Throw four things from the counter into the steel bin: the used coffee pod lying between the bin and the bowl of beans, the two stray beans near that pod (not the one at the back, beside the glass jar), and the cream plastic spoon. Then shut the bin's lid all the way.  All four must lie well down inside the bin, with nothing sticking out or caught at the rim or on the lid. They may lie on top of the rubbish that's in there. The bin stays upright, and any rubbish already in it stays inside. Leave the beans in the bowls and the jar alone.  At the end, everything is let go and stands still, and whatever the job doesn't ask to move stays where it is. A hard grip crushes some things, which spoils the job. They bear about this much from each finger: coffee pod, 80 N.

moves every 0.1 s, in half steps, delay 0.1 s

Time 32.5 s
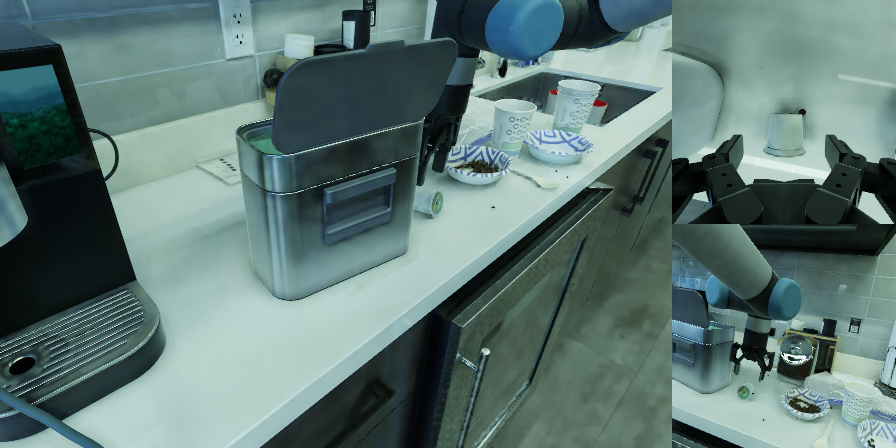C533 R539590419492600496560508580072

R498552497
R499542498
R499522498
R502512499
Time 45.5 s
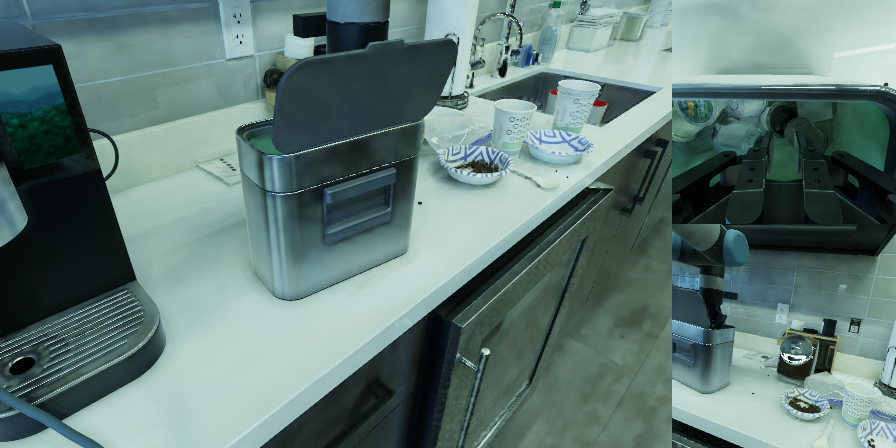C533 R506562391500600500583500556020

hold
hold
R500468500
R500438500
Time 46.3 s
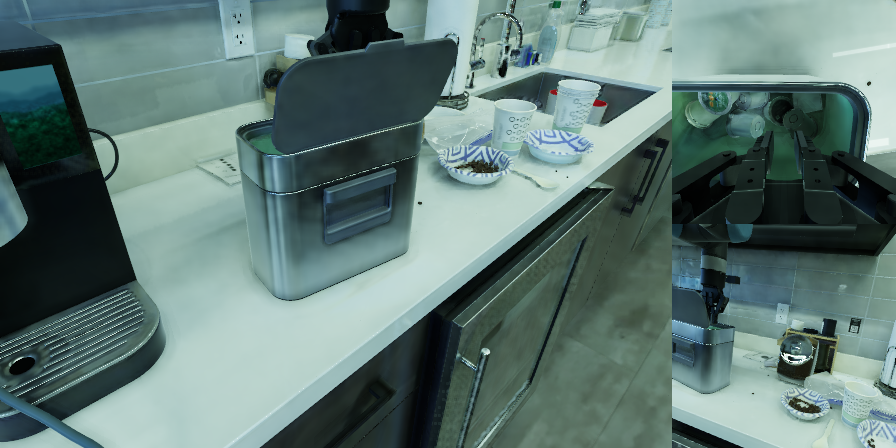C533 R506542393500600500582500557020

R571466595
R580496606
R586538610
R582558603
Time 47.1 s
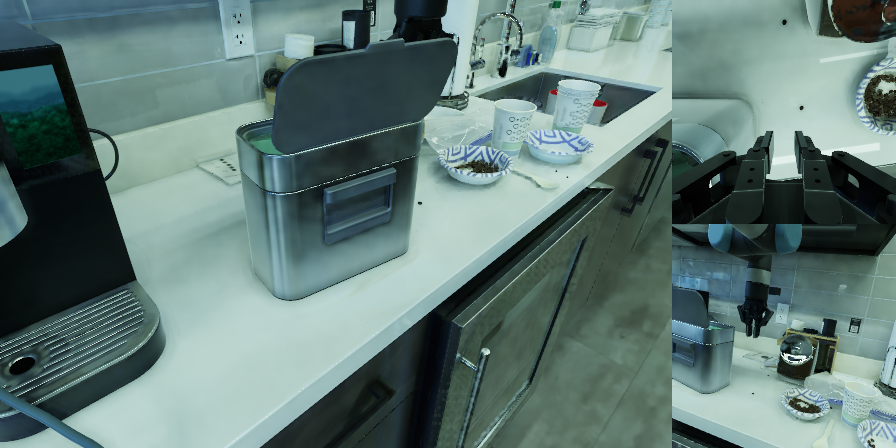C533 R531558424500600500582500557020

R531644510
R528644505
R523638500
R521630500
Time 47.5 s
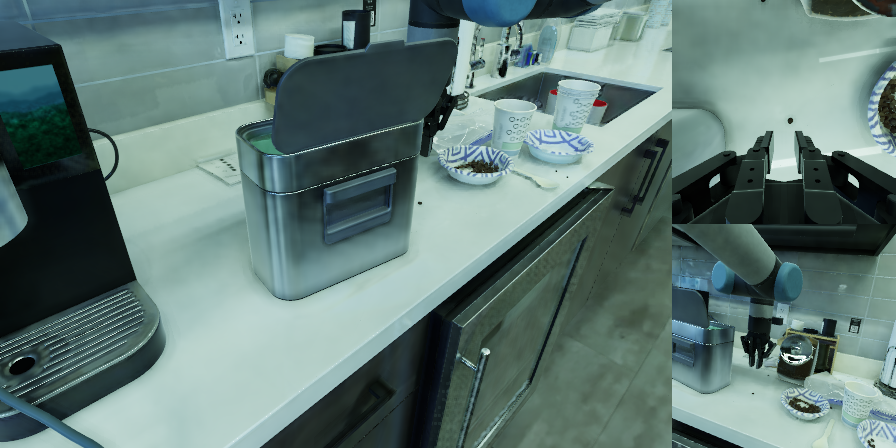C533 R536584426500600500582500557020

R515602498
R509578499
R506546499
R504532500
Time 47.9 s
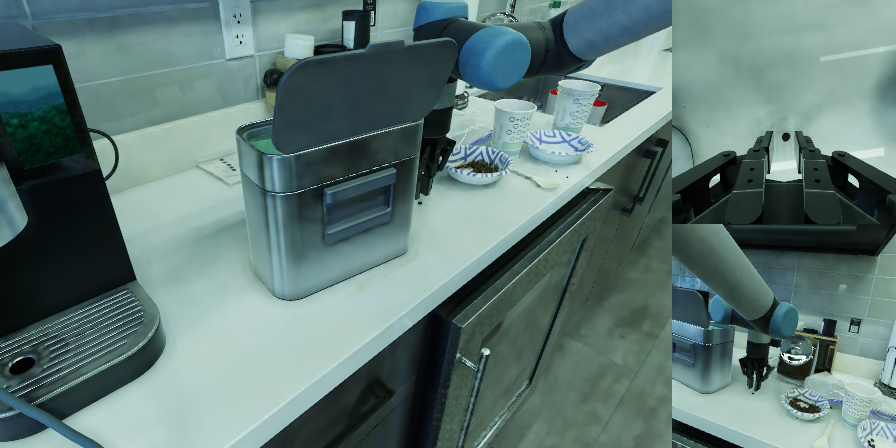C533 R537599426500600500582500557020

R504514500
R504508500
R504502500
R504502500
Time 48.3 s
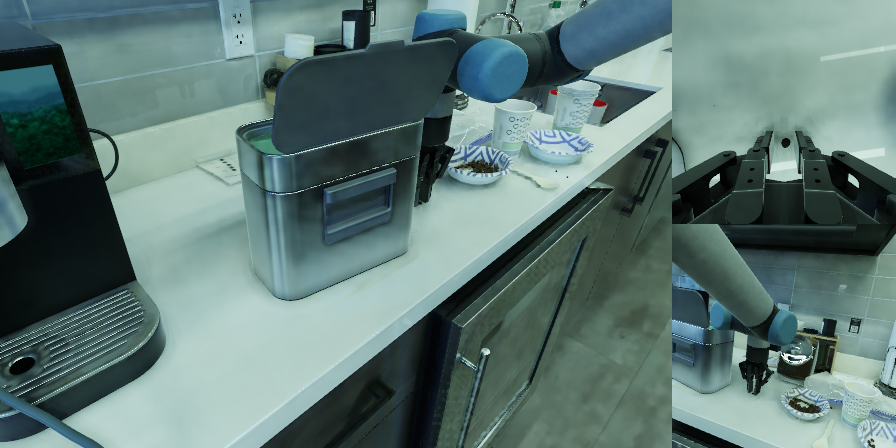C533 R538601425500600500582500557020

hold
hold
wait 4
R500500500500500500480
R500500500500502500480
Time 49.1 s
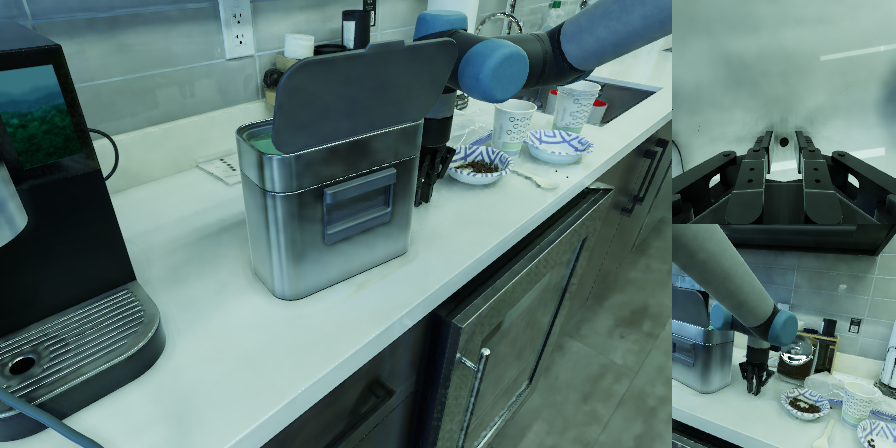C533 R538601425500600500582500557020

R500500500500502500480
R500500500500500500493
R500500500500500500493
R500500500500500500493
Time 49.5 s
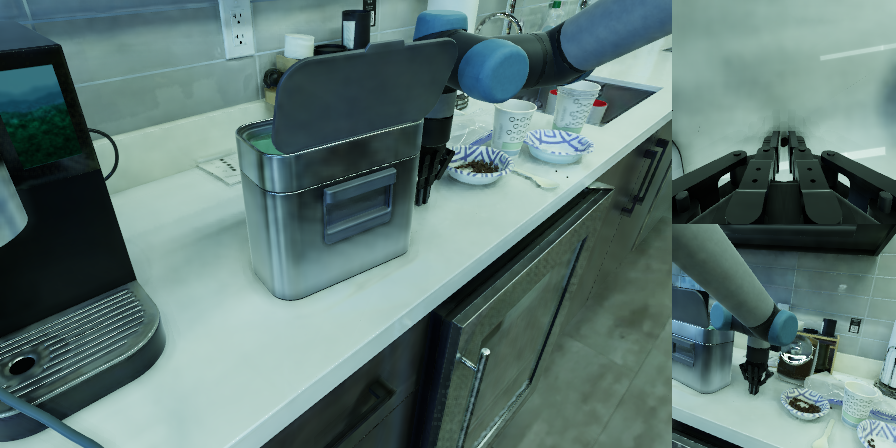C533 R538601425500600500583500556008

R499466498
R499432498
R494380494
R489354493
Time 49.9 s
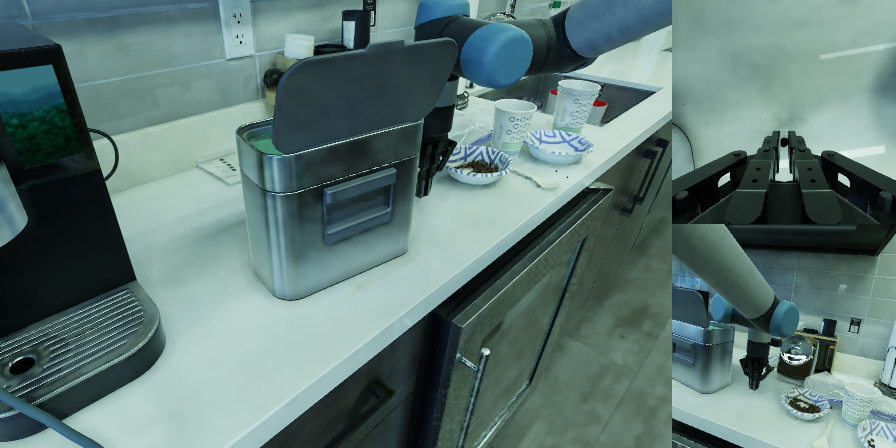C533 R538592425500600499583500556008

R483336487
R480336486
R471338473
R461340465
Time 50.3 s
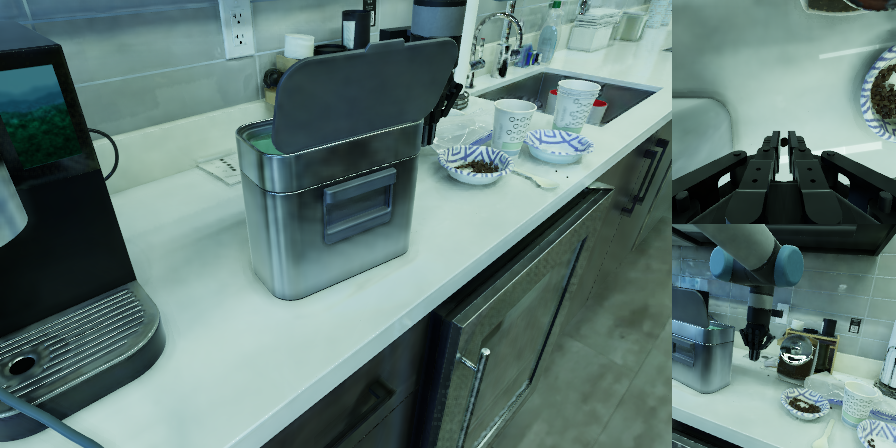C533 R535564422501600499583500556008

R441358442
R428372426
R408406405
R399430397
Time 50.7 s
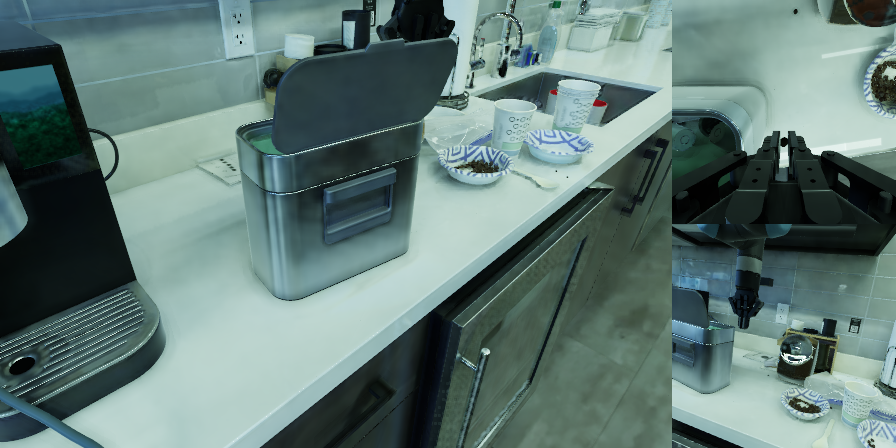C533 R524542410501600499583500556008

R399476397
R407504403
R438562432
R462602457
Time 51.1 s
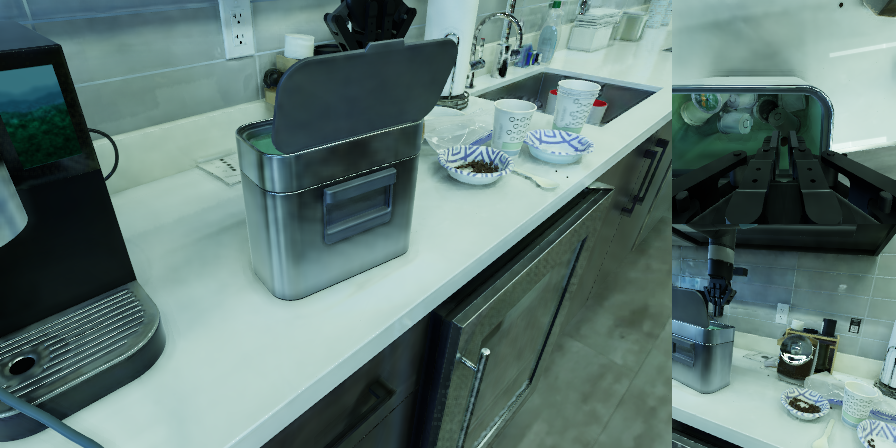C533 R507543393500600500583500556008

R487618485
R492604493
R496558498500498500514
R496526498500498500512
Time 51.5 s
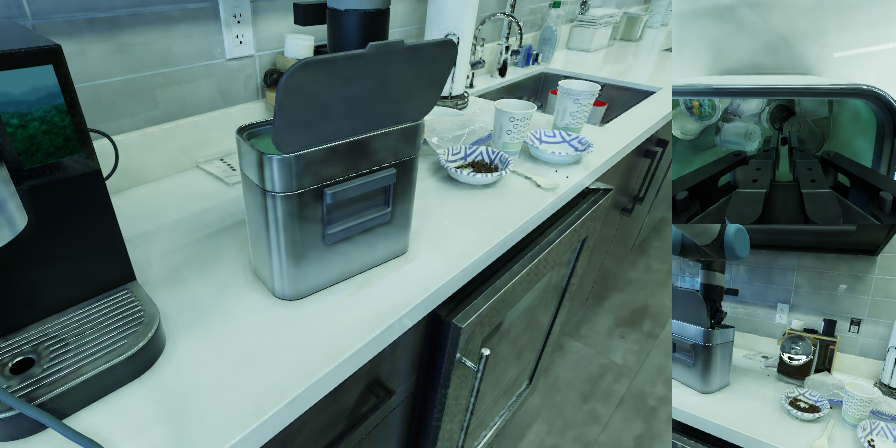C533 R506562392500600500583500556008

R496500498500498500512
R496500498500500500505
R496500498
R496498498
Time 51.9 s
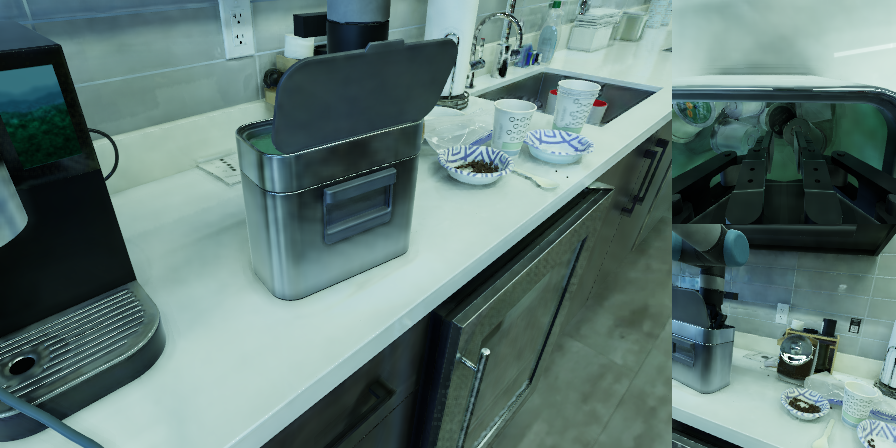C533 R506562391500600500583500556020

hold
hold
hold
hold
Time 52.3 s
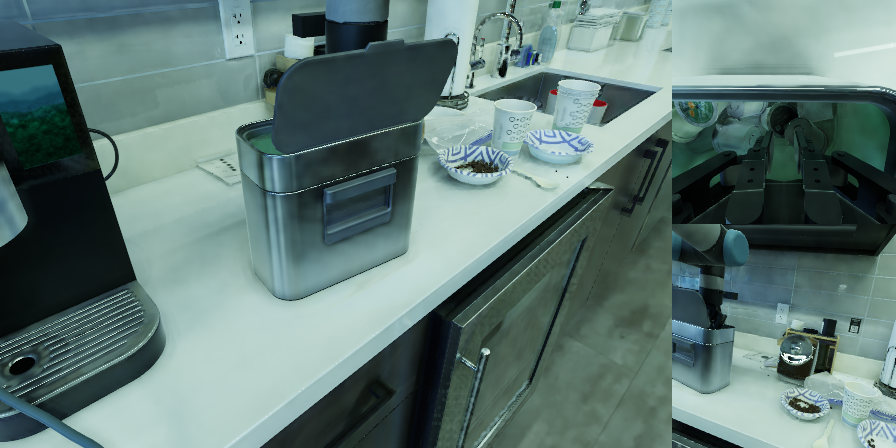C533 R505562391500600500583500556020

R500466500
R500432500
R516394512
R531384521
R572412549501502502500
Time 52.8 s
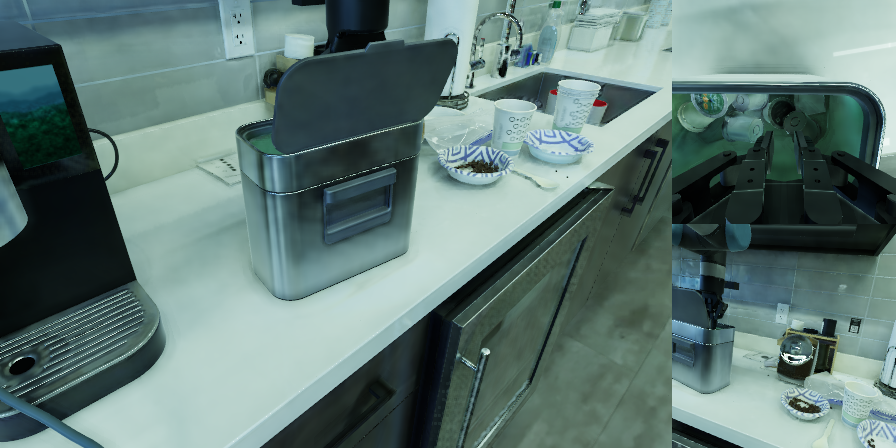C533 R508547393501600499582500557020

R602450568501504502500
R630488585501506502500
R632502588500506500500
R634520589500506500500
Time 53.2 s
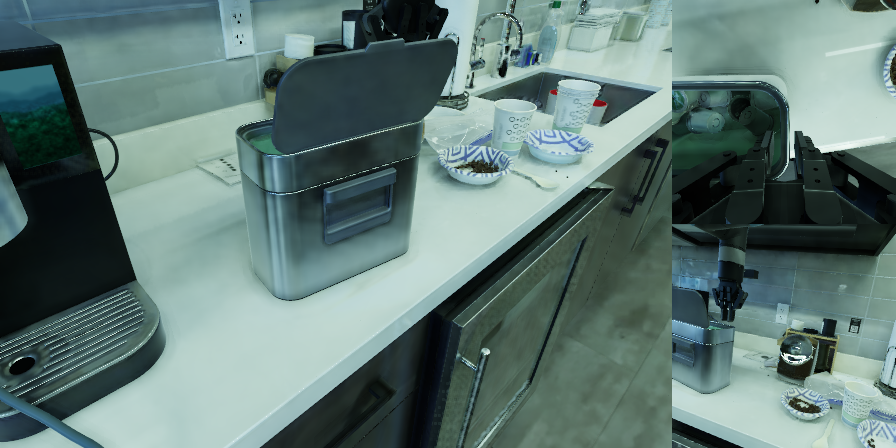C533 R527542406500600499584500554020

R633528590500506500500
R631538586
R629544583501506502500
R625558580
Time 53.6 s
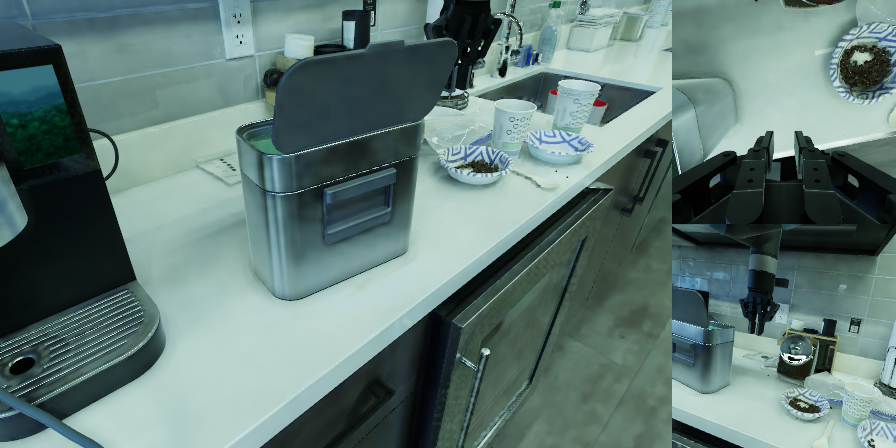C533 R550549422500600499585500552020

R623568581500506500500
R619576579500506500500
R618580577500506500500
R617584576500506500500
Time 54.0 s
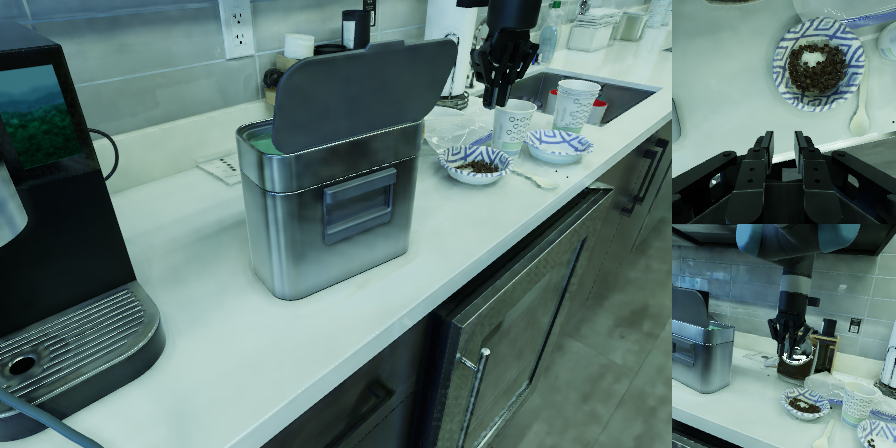C533 R572561437500600500587500549020

R617584578
R615588575500506500500
R610588571
R576588548
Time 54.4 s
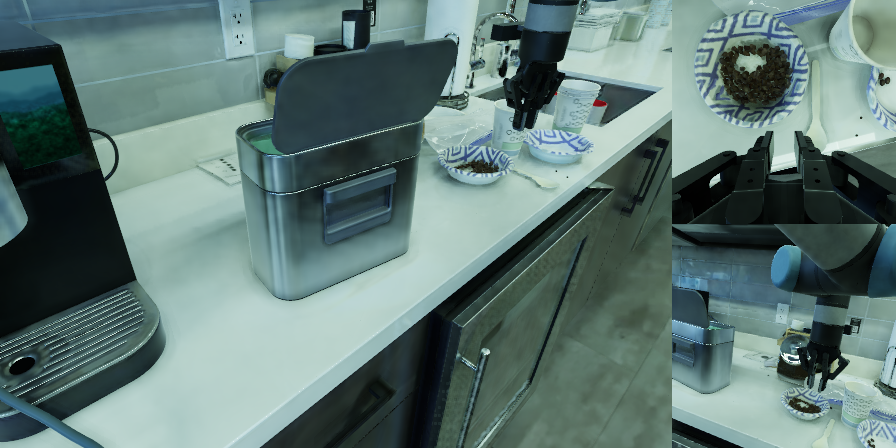C533 R592577450500600500589500546020

R546586529
R517556509
R509526504
hold
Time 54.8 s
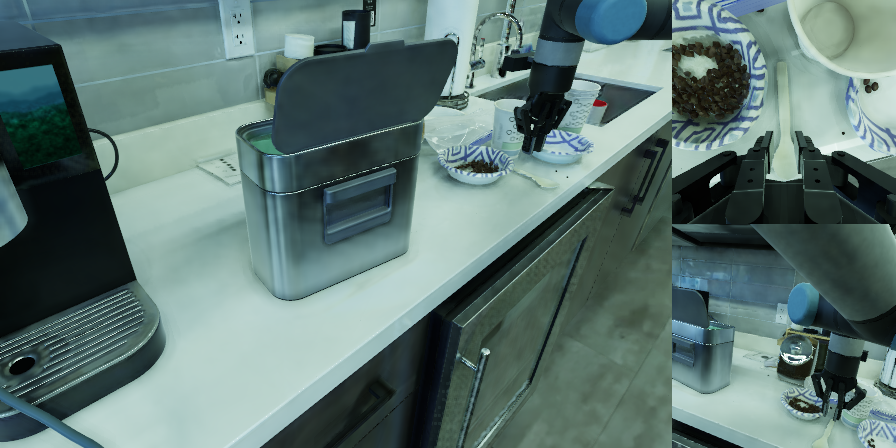C533 R597587454500600500589500546020

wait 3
R503528498500494500500
R505554497500488500500
R504566495500488500500
R503560498
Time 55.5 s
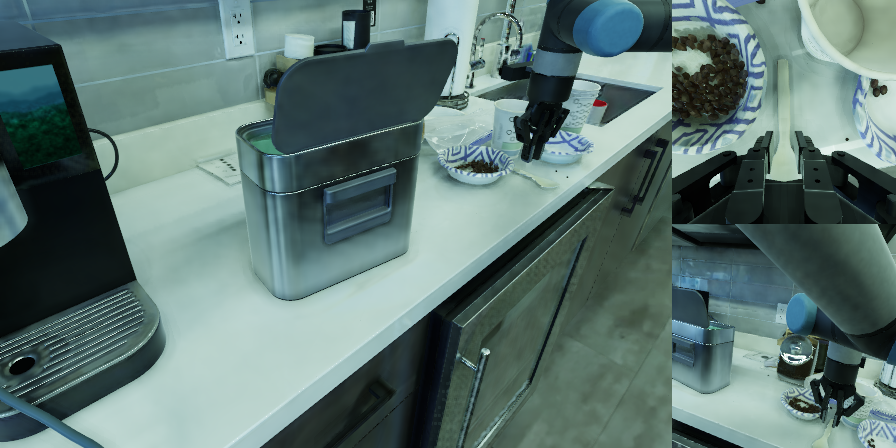C533 R598594454500600500586500551020

R502542499
R502530499
R502512499
R502506499
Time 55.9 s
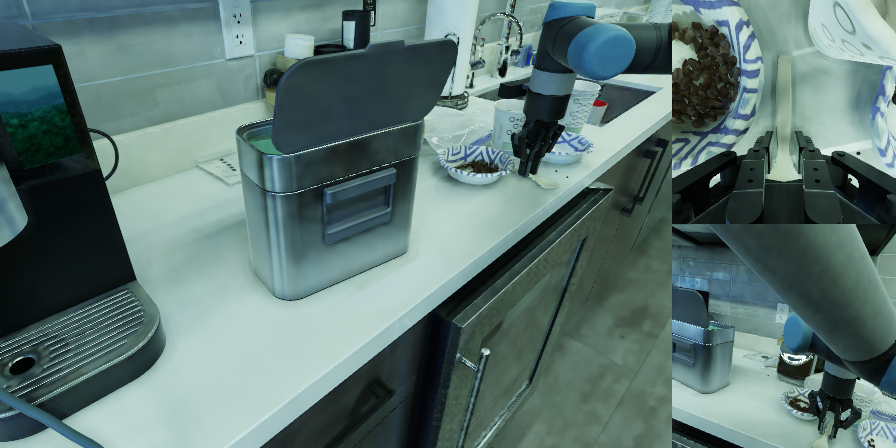C533 R598600454500600500586500551020

hold
hold
R500502500500502500480
R500500500500502500480
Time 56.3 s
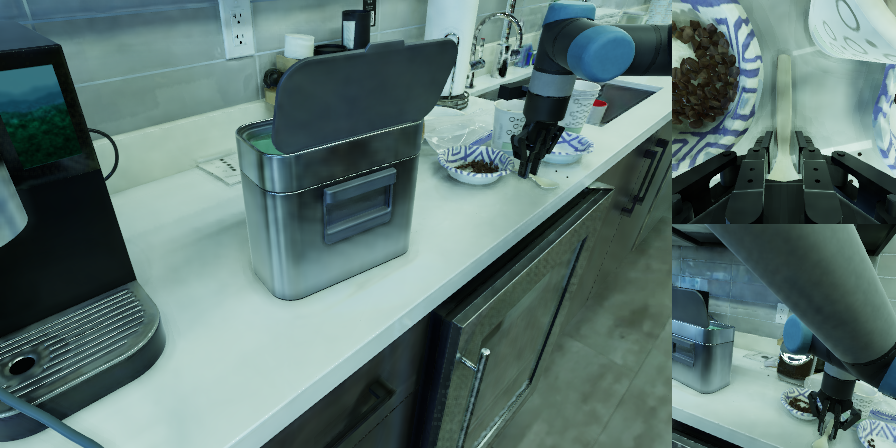C533 R598600454500600500586500551020

R500500500500500500481
R500500500498500501489
R500500500498500501489
R500500500500500500489
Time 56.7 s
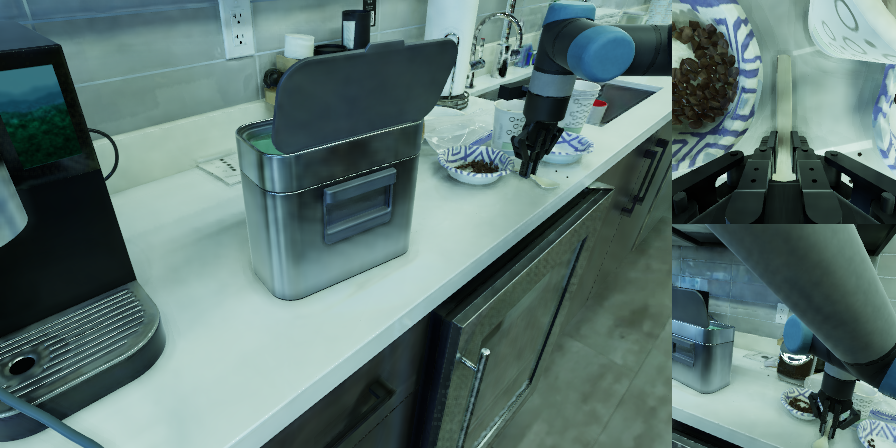C533 R598600454500600500586501551011

hold
hold
hold
hold
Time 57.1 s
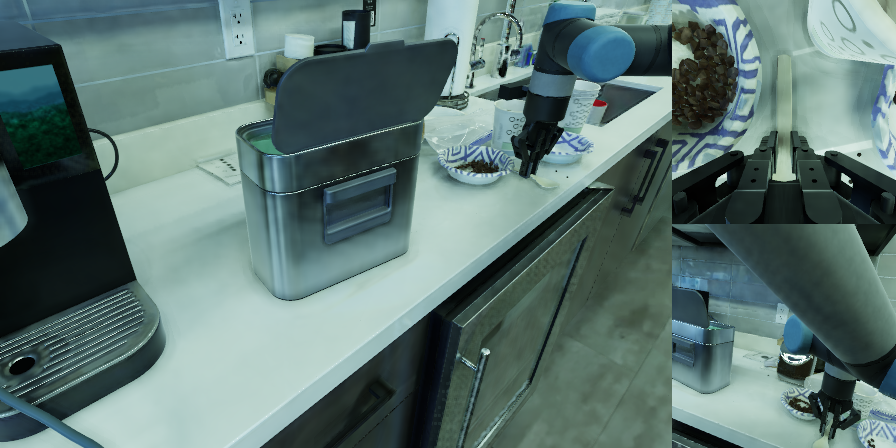C533 R598600454500600500586500551011

R510478494
R521456488
R513412486
R497384488
R458372476500518500490
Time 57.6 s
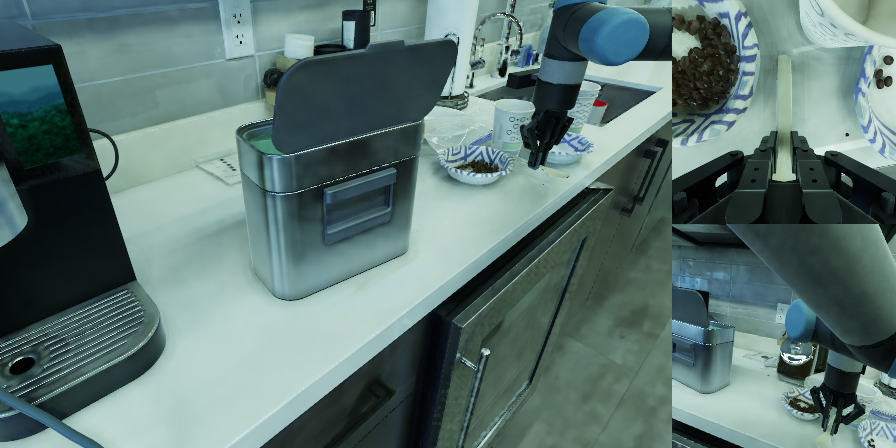C533 R600589451500600499586500551011

R430382459501536497490
R404396442501548497490
R398400439502546496490
R394404436502546496490
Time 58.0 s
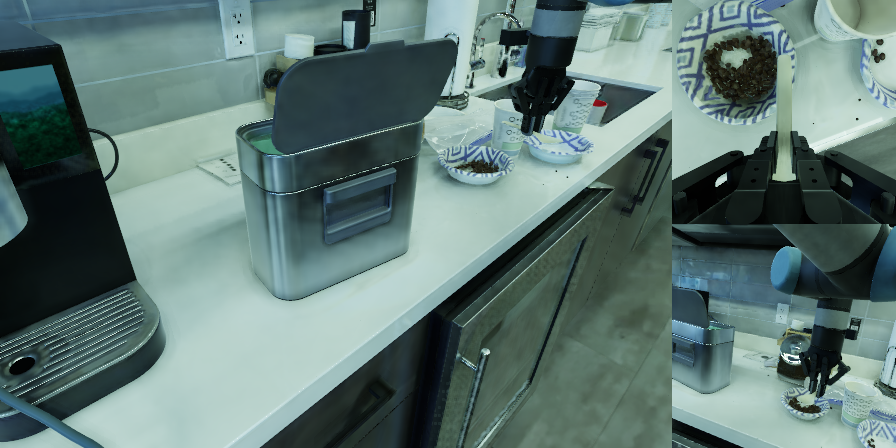C533 R586571442501600498596499528011

R394404436502546496490
R394406436501546497490
R393408435501546497490
R388416433501548497490
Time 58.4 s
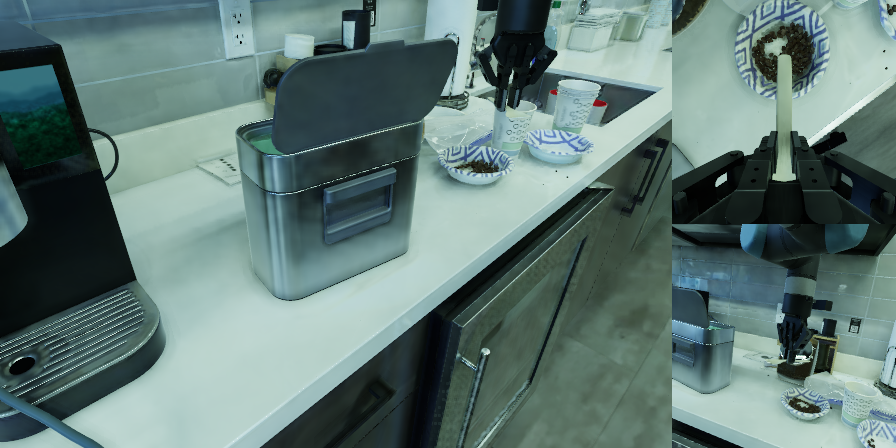C533 R567555431503600497600497500011

R386422430502548496490
R381432425503548498490
R380438424502548496490
R377450423501548497490
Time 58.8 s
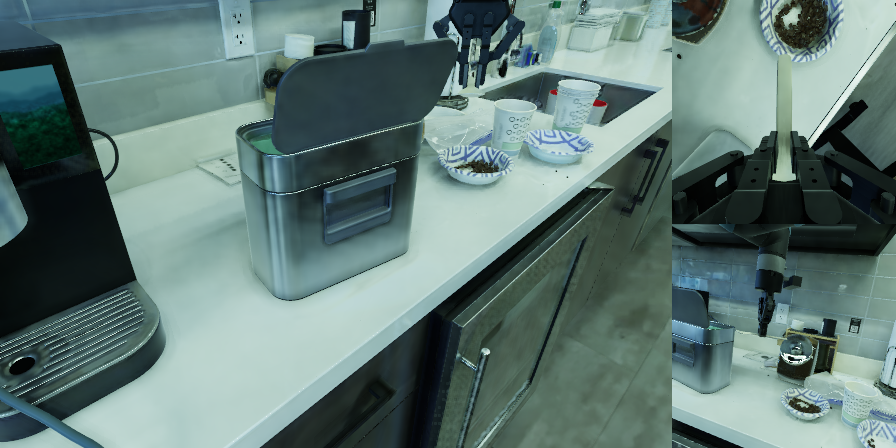C533 R546544417504600496595495469011

R374458422501548497490
R373472421502548499490
R372480419501548497490
R372490419501548497490
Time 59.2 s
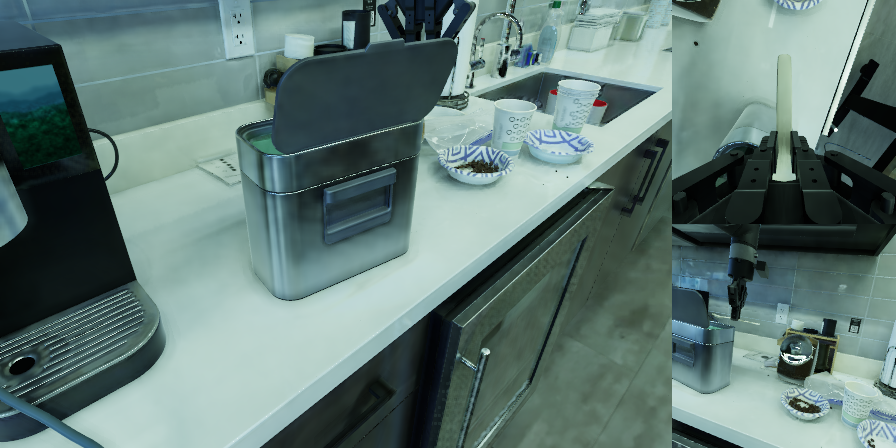C533 R524539403505600495581493442011

R372494419501546497490
R380506424501546497490
R389514428499546498490
R425548446500530500490
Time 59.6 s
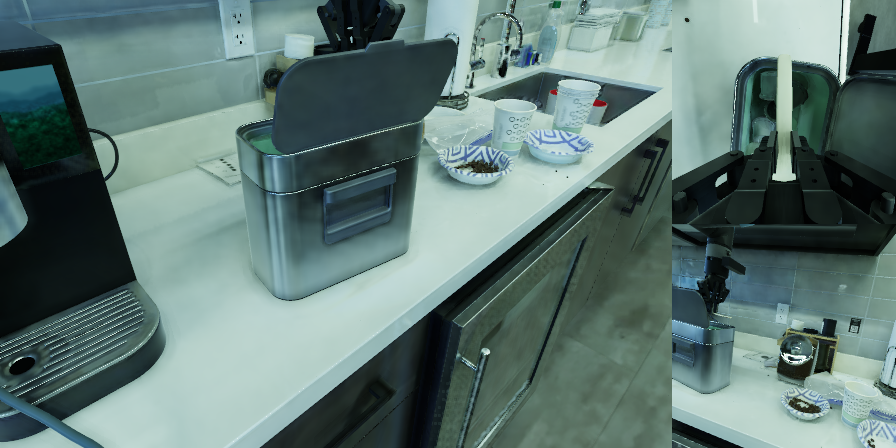C533 R502540390506600493561491421011

R455572461500514500490
R486586480
R495580487
R501550495501500502514
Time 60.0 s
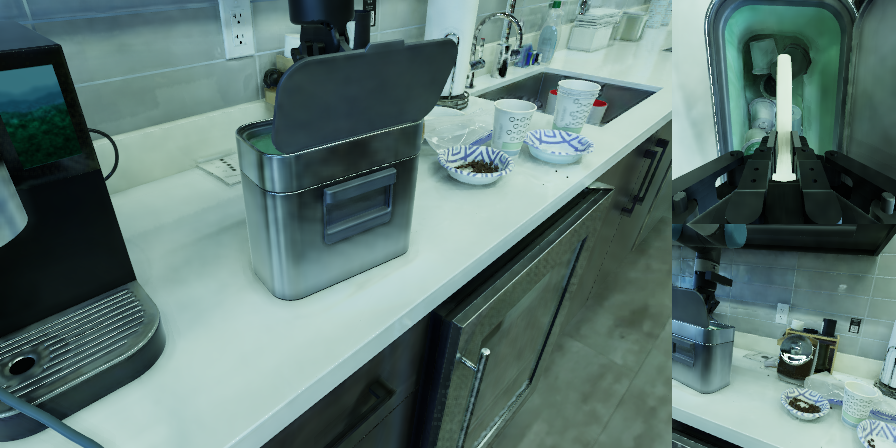C533 R497554384505600492556491418011

R498520497501498502511
R497496499501498502511
R499496498
R499496498
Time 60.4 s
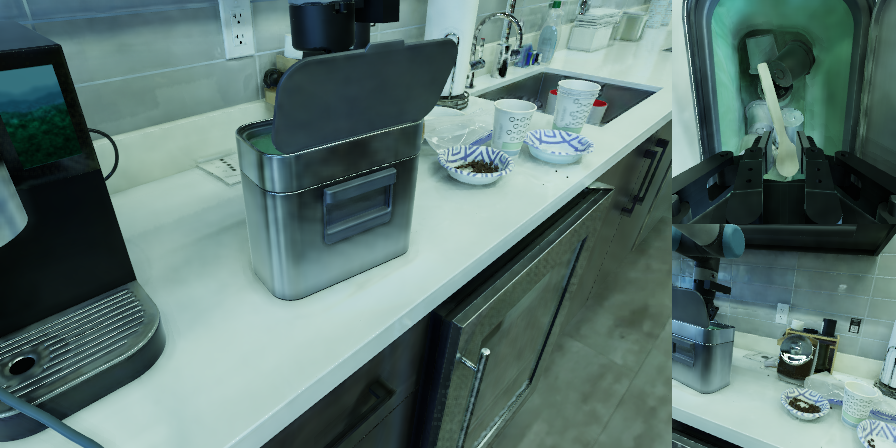C533 R497557384505600493556491418022

R497494499
R498494501
R500496500
hold
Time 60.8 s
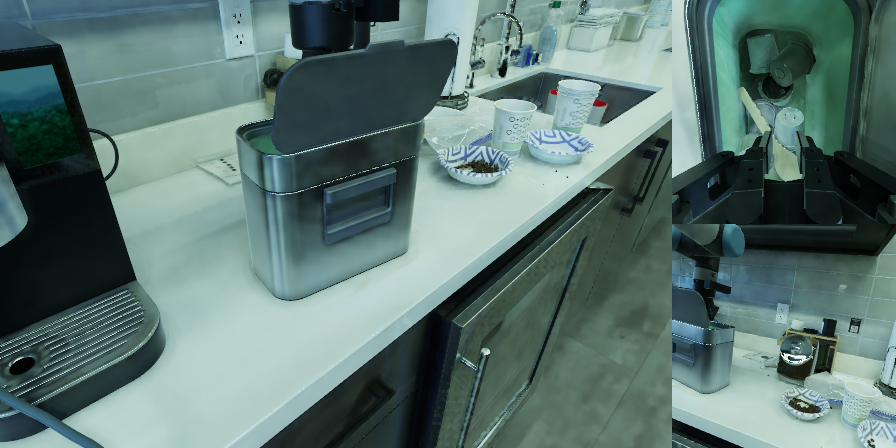C533 R497557384505600493556491418022

hold
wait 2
R498470501
R498444504
R501400502
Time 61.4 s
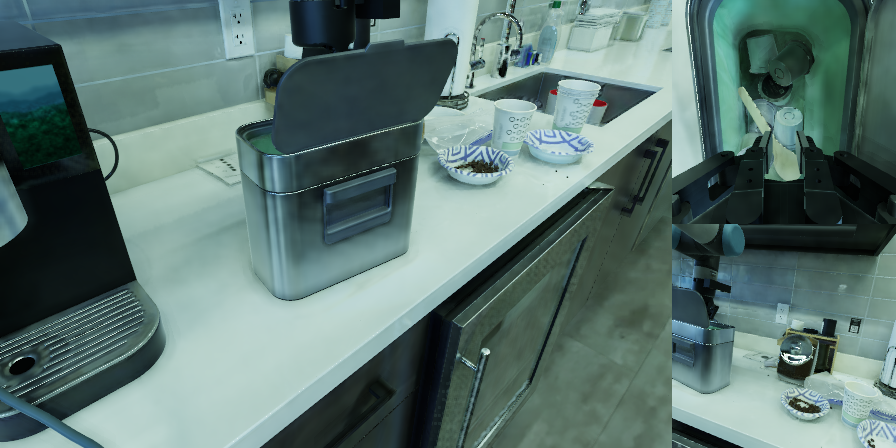C533 R497552384505600493556491418022

R505380497
R518364483504502502508
R526368473506502503508
R539378459507502505516
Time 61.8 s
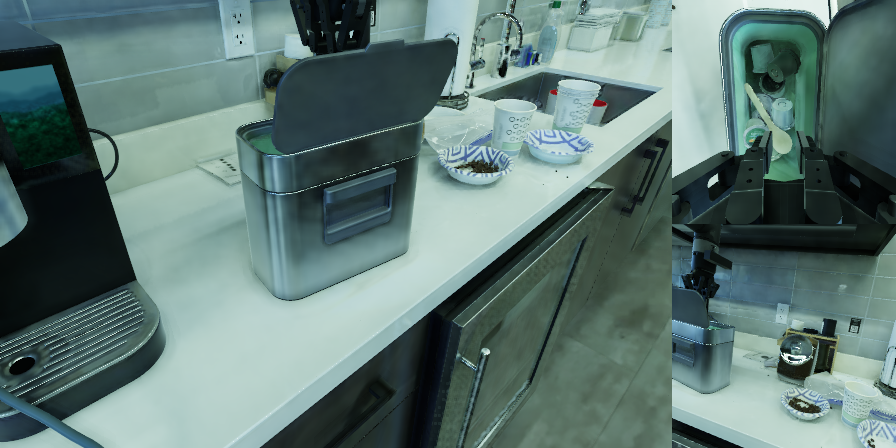C533 R499530382504600494556493417030

R543386454507500505508
R552422438507500505514
R554452430506500503507
R542502441504500502508
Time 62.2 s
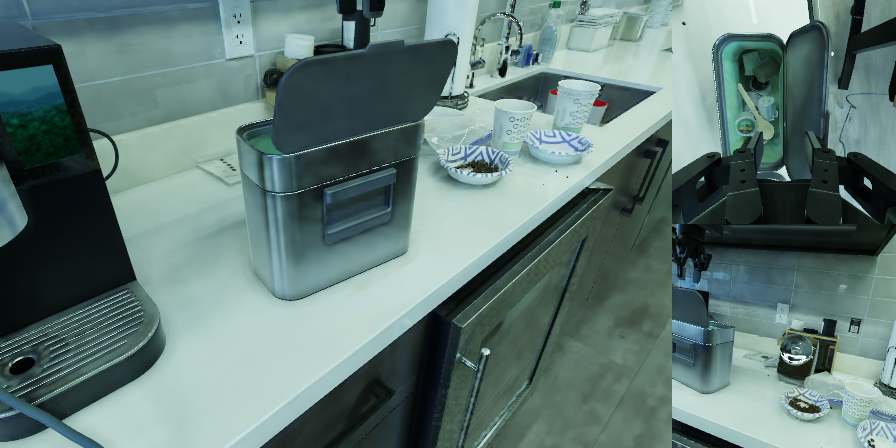C533 R508515371501600499556498417044

R526528462
R510558485
R505564493
R500544500
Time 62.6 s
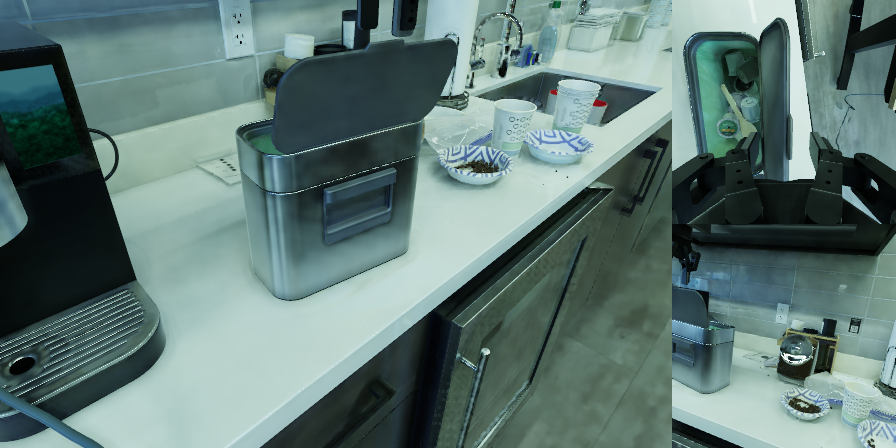C533 R511522367500600499556500417046

R502518499
hold
hold
hold
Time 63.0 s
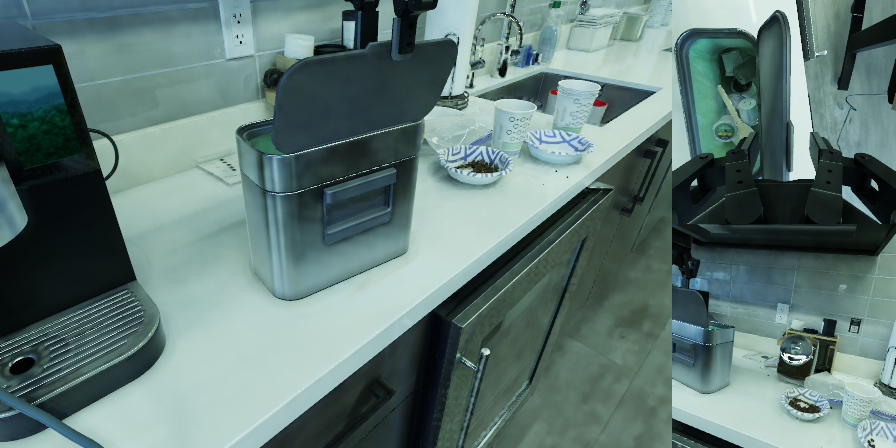C533 R511524367500600500556500417046

hold
R485498522
R469492543
R456492564
R456496567
R457522566
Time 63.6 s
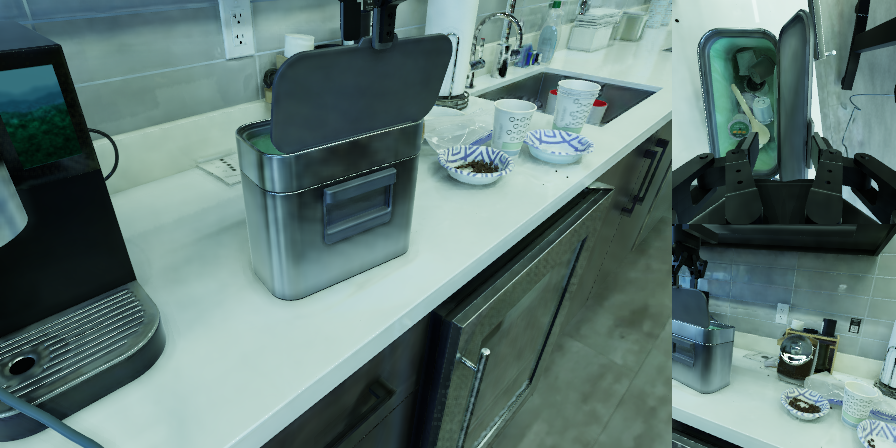C533 R505522375500600500556500417046

R462542561496500498500
R464558558487500489500
R464554558478500485500
R467554551470500480500
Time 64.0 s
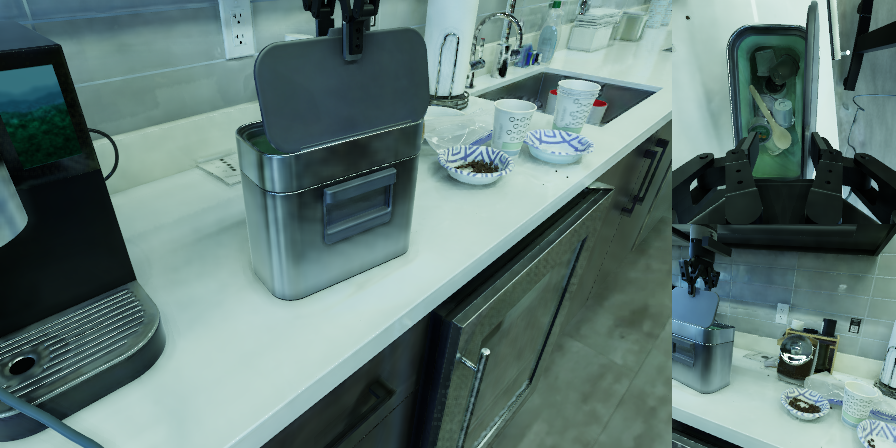C533 R498530386505600493556491418046

R473556545466502478500
R479554535472502479500
R482550529477500483500
R487544521482500489500
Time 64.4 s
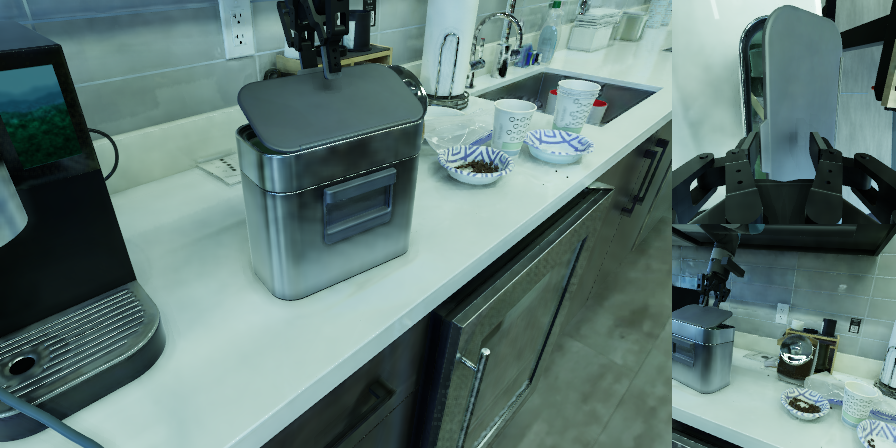C533 R494539392517596476553471421046

R489540520485500490500
R489528520492502493500
R488520523495500496500
R491510517
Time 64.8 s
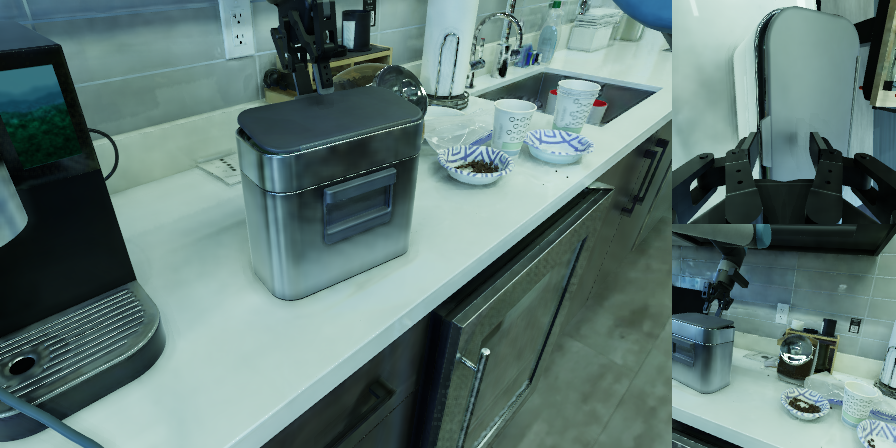C533 R492543395521593470552463423046

R496510509
R500506504
R500506504
R500506504
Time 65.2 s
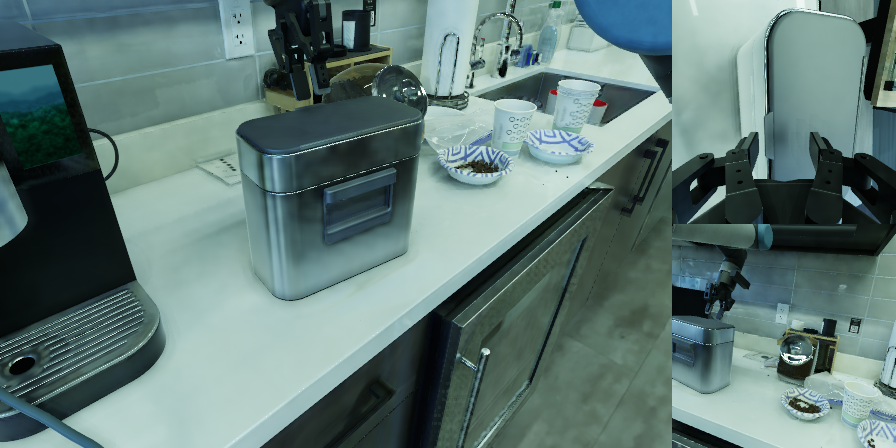C533 R491543396521593469552463423046

R502508503
R501506502
hold
hold
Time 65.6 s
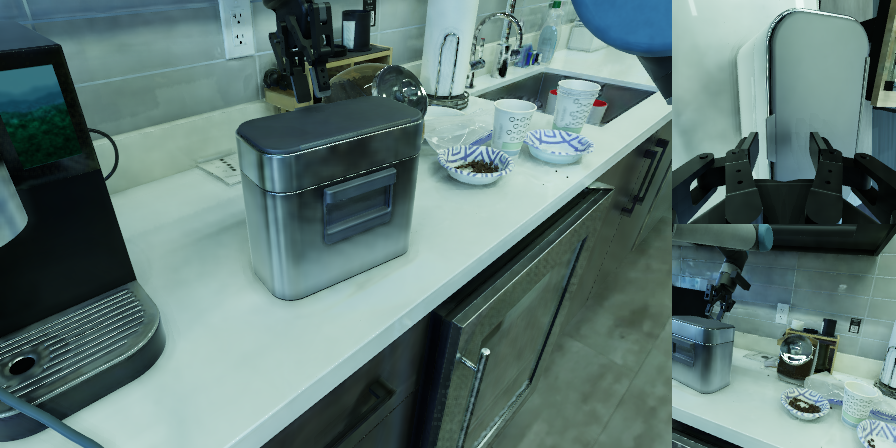C533 R491544396521593469552462423046

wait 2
R502478499509500508500
R502456496520500514500
R517438477534500522524
R528438456540500525524
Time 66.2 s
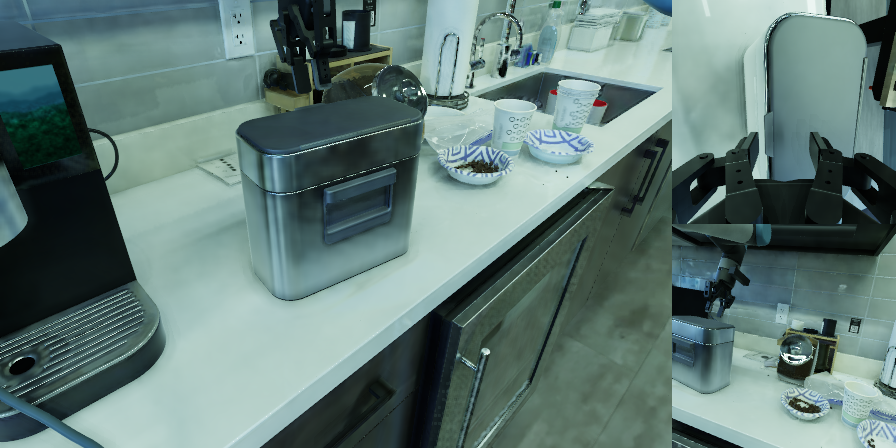C533 R492539396515597478554474420046

R537444444538500526539
R533448449535500524528
R519468468520500514516
R509484483508500507505
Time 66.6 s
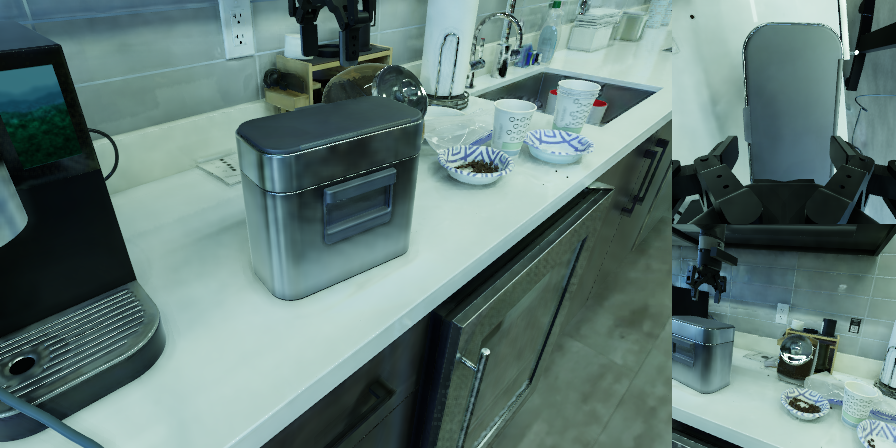C533 R498531387500600500556500417085

R498494497
R500496496
R500496496
R500498496
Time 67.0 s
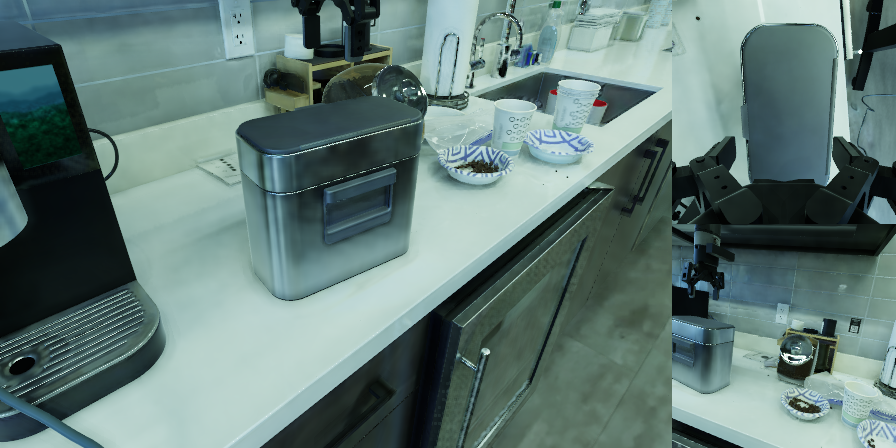C533 R498531387500600499556500417085

R499496498
hold
hold
hold
